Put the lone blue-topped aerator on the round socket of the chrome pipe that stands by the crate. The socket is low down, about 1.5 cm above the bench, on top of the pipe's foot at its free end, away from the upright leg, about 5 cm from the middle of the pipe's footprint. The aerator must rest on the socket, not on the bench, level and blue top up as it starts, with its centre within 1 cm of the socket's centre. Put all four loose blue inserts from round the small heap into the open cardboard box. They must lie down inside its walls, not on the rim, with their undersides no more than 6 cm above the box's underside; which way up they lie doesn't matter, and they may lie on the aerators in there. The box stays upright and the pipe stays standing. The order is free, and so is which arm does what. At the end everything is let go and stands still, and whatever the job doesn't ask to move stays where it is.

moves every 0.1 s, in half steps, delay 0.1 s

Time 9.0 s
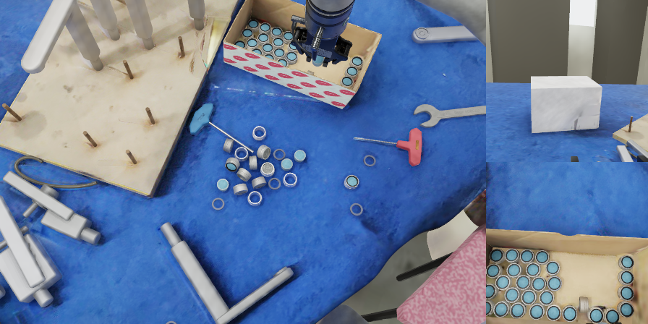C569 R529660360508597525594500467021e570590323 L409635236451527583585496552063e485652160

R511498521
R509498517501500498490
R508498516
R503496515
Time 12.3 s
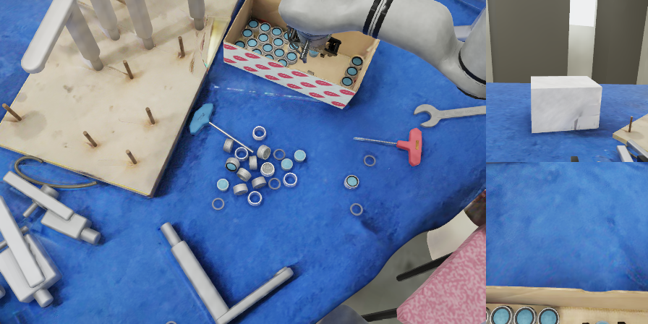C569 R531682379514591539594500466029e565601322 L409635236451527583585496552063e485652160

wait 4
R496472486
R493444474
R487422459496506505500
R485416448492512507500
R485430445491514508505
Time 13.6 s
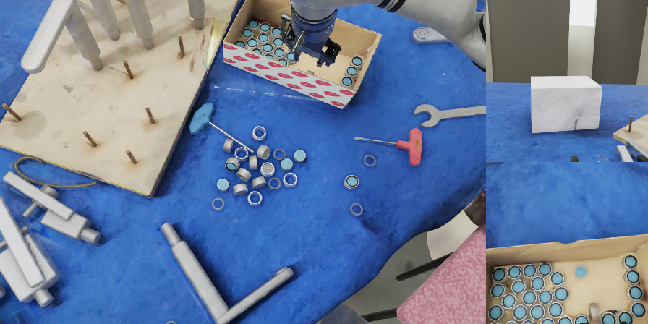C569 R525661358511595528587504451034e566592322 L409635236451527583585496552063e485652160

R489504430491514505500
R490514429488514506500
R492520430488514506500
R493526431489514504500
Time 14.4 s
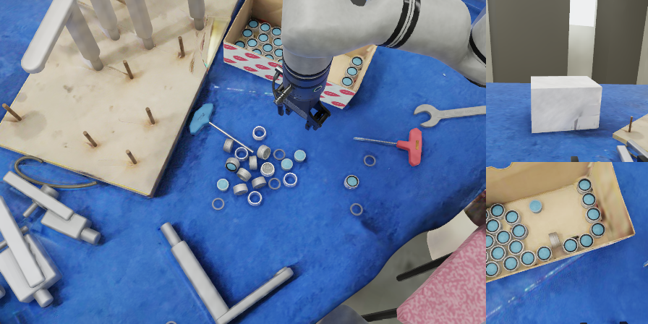C569 R521667334507599514575504434034e565598322 L409635236451527583585496552063e485652160

R497520459492508501500
R499512476
R501512483497504500500e506496502
R499516482496504502500e508496503
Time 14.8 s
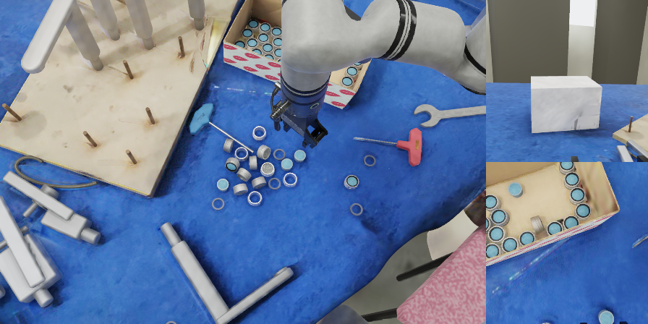C569 R521670328508599510572501430034e565600322 L409635236451527583585496552063e485652160

R497512485496504502500
R501512488
R500512487497502500500
R500512487497504500500
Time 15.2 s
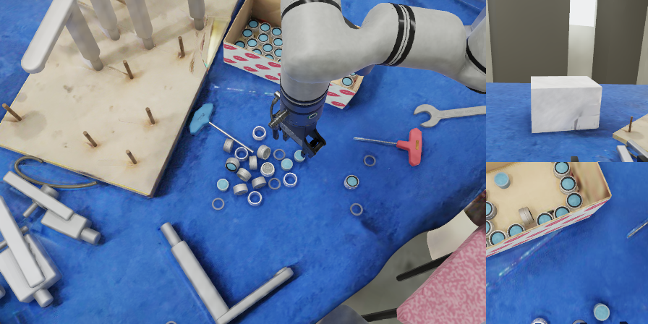C569 R520673325507599508570501429034e566600322 L409635236451527583585496552063e485652160

R500510487
R500510487497502500500
R501506493
hold
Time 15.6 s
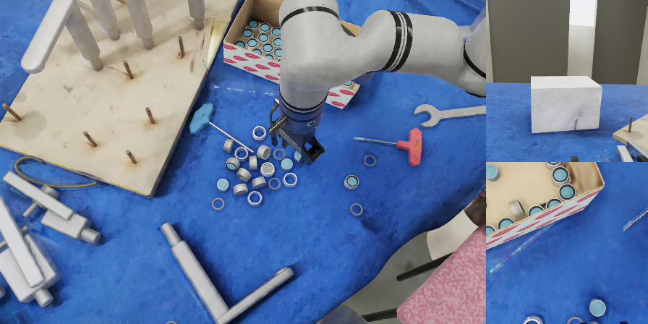C569 R520674323507600506569500427034e566602322 L409635236451527583585496552063e485652160

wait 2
R507512508
R513522516
R518532516
R514536514
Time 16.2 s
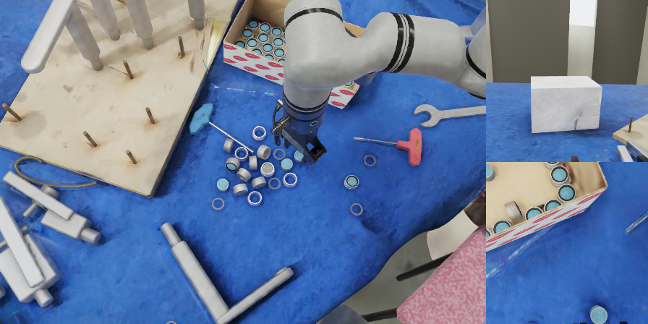C569 R522678325506600506569500427034e568604322 L409635236451527583585496552063e485652160

R507532508
R502526501
R500516500
R502510501
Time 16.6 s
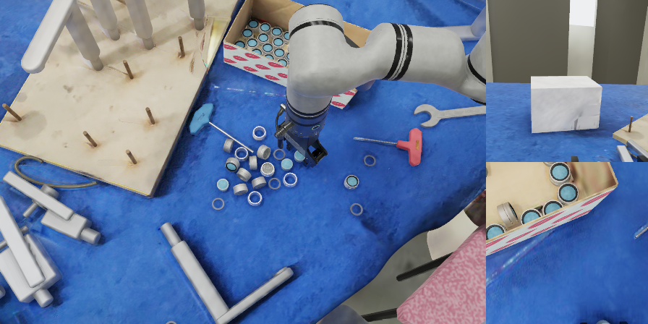C569 R523683326507600506569500427034e569606322 L409635236451527583585496552063e485652160

R502504501500500500466
R502502501500500500466
R502500501500500500479
R502500501500500500479
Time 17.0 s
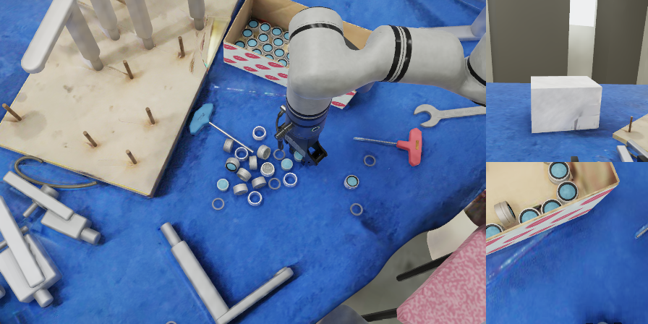C569 R523684326506600506568500427022e570606322 L409635236451527583585496552063e485652160

R500500503500500500479
R500486503
R500472500
R502454501
R502444501
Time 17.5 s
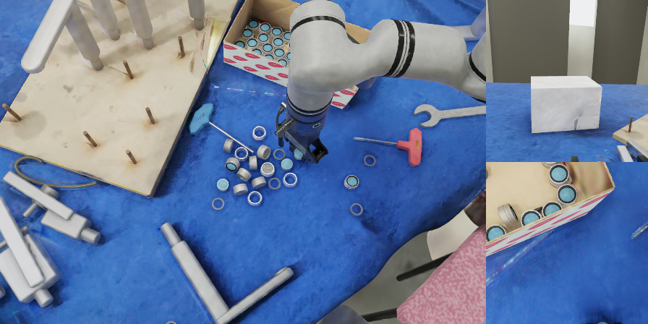C569 R523679325506600505569499427022e569604322 L409635236451527583585496552063e485652160

R500464503
R500488503
hold
hold
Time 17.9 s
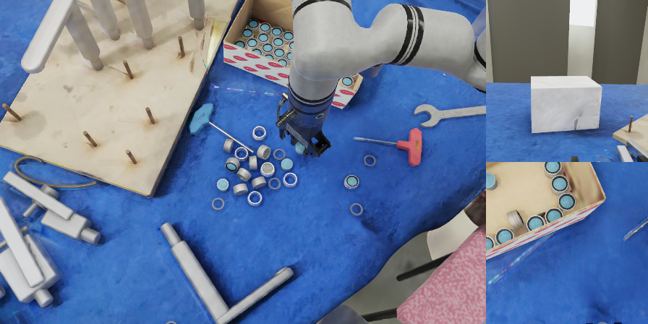C569 R523675326506600505569500427022e569601323 L409635236451527583585496552063e485652160

hold
R506482518504496498490
R511464534505490497490
R516460548507490498490
R515464555507490498490
R519468560507490498490
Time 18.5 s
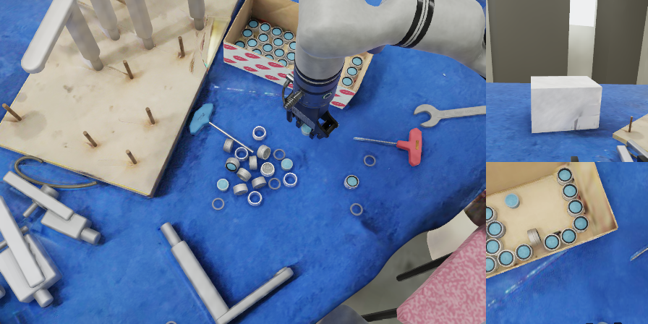C569 R526668334508599510575501434022e570596323 L409635236451527583585496552063e485652160

R519470560507490498490
R520472562505490497490
R517474562505490497490
R518478565508490496490
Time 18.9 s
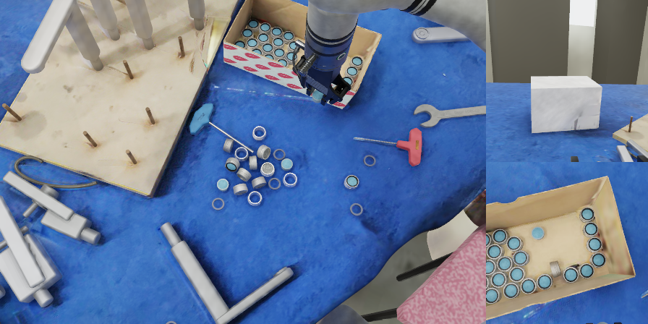C569 R530662347509599514581501441022e571592324 L409635236451527583585496552063e485652160

R518482565508488496490
R520492565507488498490
R520500565507490498490
R522516563507492495490
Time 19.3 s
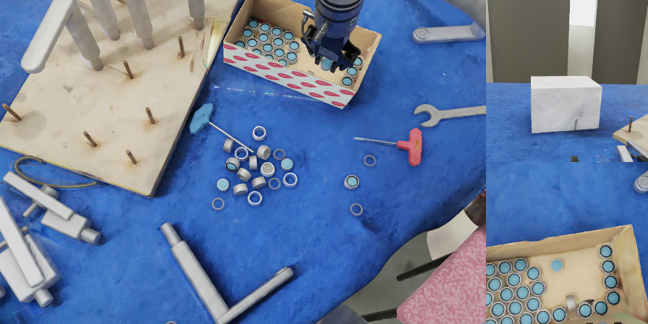C569 R534660360510598520586501449022e572590324 L409635236451527583585496552063e485652160

R518528558507490495490
R514544547505488497490
R515552540505490497490
R510534520502494497490
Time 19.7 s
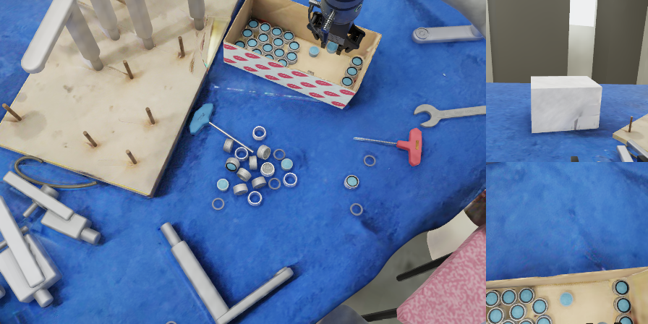C569 R537668371511596525590501456022e572592324 L409635236451527583585496552063e485652160

R506532512
R506538515501498498490
R509542515
R504526508501498498490
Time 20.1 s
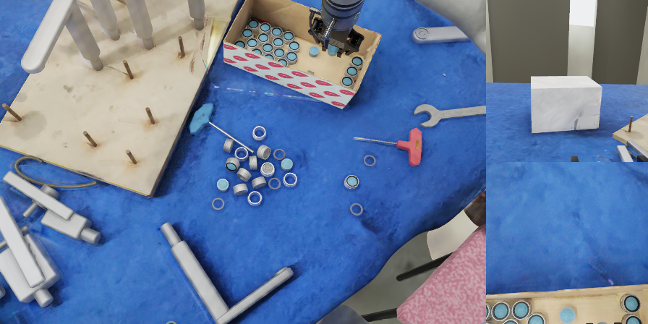C569 R538675374512596525591500458022e572596324 L409635236451527583585496552063e485652160

R503520505
R501520506
R503520505
R502518504
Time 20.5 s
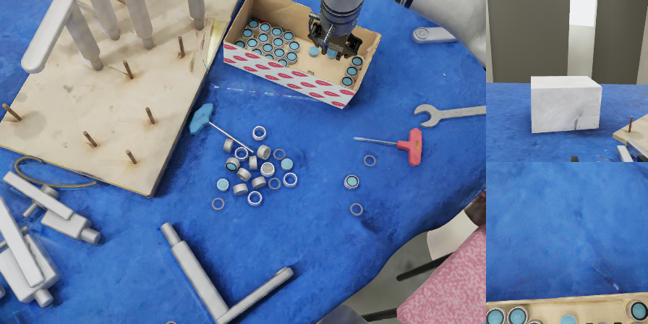C569 R539678374512596526591500458022e572598324 L409635236451527583585496552063e485652160

R503516505
R502516504
R503516505
R503514502
